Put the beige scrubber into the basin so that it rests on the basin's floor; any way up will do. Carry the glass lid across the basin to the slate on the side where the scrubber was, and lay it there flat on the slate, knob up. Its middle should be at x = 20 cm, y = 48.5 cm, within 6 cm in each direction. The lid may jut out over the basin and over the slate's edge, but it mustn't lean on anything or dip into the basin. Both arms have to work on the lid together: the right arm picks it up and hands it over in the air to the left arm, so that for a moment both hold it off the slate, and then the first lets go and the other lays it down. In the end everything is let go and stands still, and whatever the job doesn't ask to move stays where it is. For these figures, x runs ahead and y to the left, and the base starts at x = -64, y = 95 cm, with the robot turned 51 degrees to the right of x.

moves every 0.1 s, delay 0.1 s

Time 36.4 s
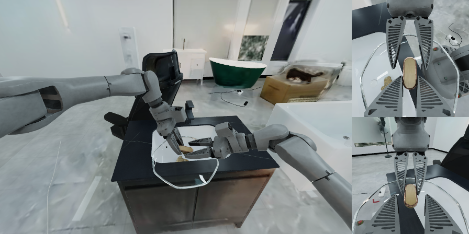C532 R514620366415545527530500595069e599595262 L506622369541590487469500405036e420522315 E500533

R500502499
R514495495 L499498501
R527488491 L497499502500499500490
R536485487 L481499509500493500490
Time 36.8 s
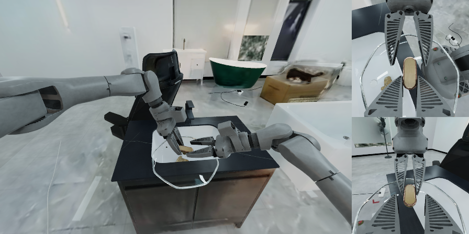C532 R517617366415544527530500595069e601594261 L506622369541590487469500405036e419521315 E500533

R539483485e531480486 L465498515500487500490e479489489
R540480484e535475485 L454499518500483500490e474488485
R543480486 L451496520501483500490
R532487487 L450497521501483500490
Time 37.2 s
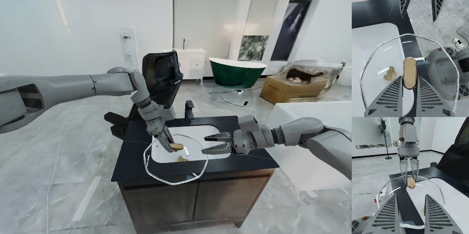C532 R532606361414544528531500595069e611587256 L493622374543590494486500401036e412519311 E500533

R521493490 L450499519500483500490
R510498494e516483493 L451499519500483500490
R504502498e516483494 L451498519500482500490
R504507499 L451499518499482500490
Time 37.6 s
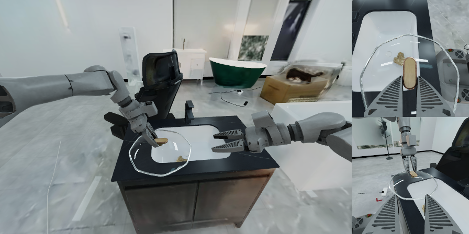C532 R539602358414544527530500595069e617582253 L474622382543590505509501400036e403518305 E500533

R502505499 L450500518499483500490
R501504499 L450500518500483500490
R501503500e508489497 L451500518500482500490
R500503500e510487497 L459505515500485500490
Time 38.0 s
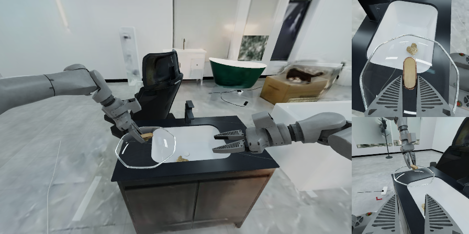C532 R539602358415544527530500595069e619580253 L455622389541590514532500405036e398518300 E500533

R503505500 L467511512500489500490
R502505499 L483519505499494500490
R501504499 L494523501
R501503499 L502519499
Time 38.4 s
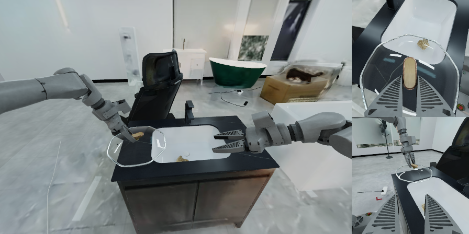C532 R540602358415545527530500595069e621577252 L444627393538591519545500411036e397520299 E500533

R501503499e506491498 L501515499
R501503500e507490498 L501512500
R502505500 L501512499
R502504500 L501508499
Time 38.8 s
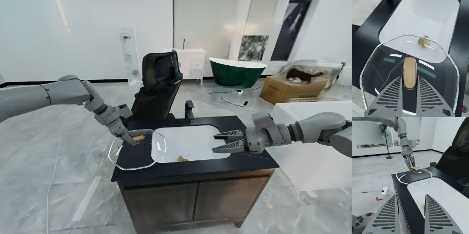C532 R540602358415545527530500595069e623575252 L444632393538590519545500411036e397523300 E500533

R501503499 L501504499
R501503499
R501503500
R501502500
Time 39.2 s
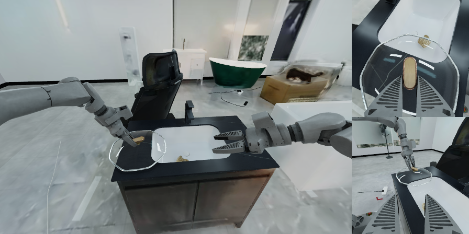C532 R540603358415545527530500595069e623574252 L444634393538590519545500411036e398523300 E500533

R501502500
R501502500
R501502500
R501502500
R501502500
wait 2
L500500499500500500535
L500500499500500500535
L499500500500500500531
L498500500500500500506
hold
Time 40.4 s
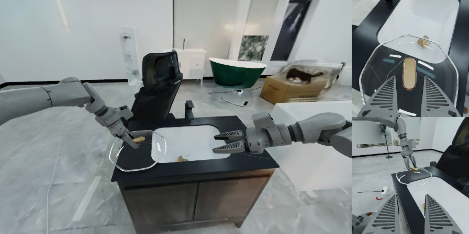C532 R540603358415545527530500595069e623574252 L445633393539590519544500410068e397523300 E500533

hold
L498501499
L497488496
L495475492
L493463491
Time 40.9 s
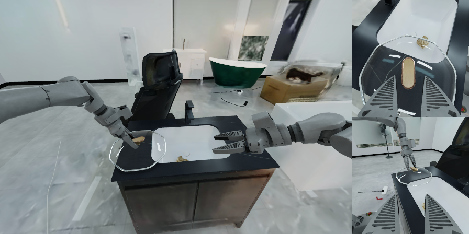C532 R540603358415545527530500595069e623574252 L444631392539590518544499410068e397522299 E500533

L492459492
L493464494
L493471496
L495483498
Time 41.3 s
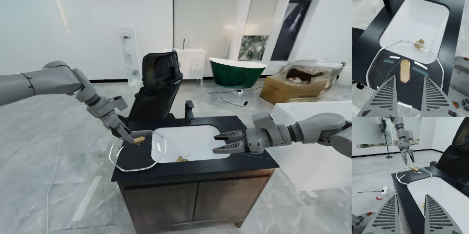C532 R540603358415545527530500595069e623574252 L443618388539590518544499410068e393517294 E500533

L496492501
L497498501
L497499501
L497499501
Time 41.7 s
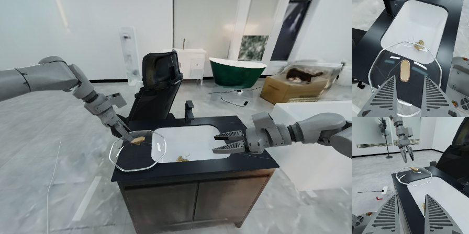C532 R540603358415545527530500595069e623574252 L442615387539590519544499410068e392515293 E500533

L498499501
L498499501
L498498501
L498498501
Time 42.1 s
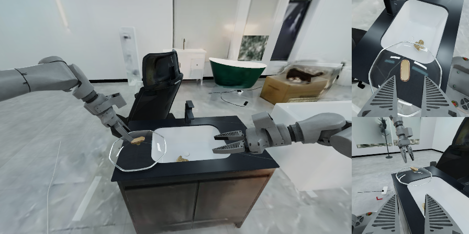C532 R540603358415545527530500595069e623574252 L442615387539590519544499410068e392515293 E500533

L499499501
L499499501
L499499501
L499499501
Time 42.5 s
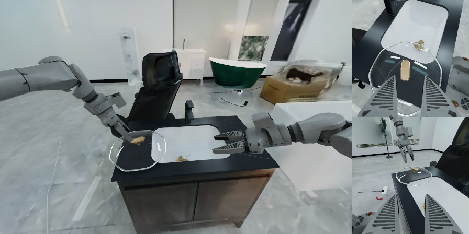C532 R540603358415545527530500595069e623574252 L442615387539590519544499410068e392515293 E500533

L498499501
hold
hold
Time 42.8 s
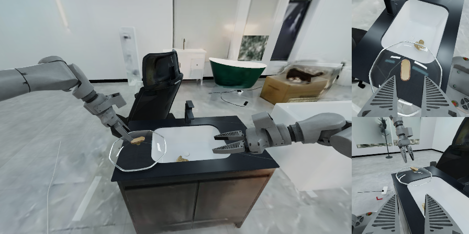C532 R540603358415545527530500595069e623574252 L442615387539590519544499410068e392515293 E500533

done
